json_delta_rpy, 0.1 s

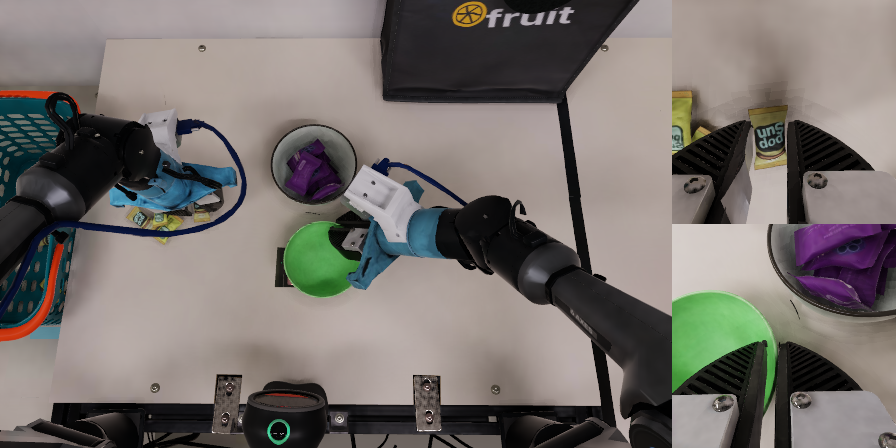R 286 -27 194, 22 64 -74, 85 -49 -18, 7. L 328 187 177, 8 -7 -99, 16 -98 8, 22. Camera 109 -25 847, 27 1 -96, 0 -100 -1

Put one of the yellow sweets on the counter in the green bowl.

{"right": {"grip": 0.00}, "left": {"position": {"x": -9.0, "y": -17.5, "z": 10.6}, "rotation": {"roll": -1.9, "pitch": -3.8, "yaw": -8.8}, "grip": 0.00}}
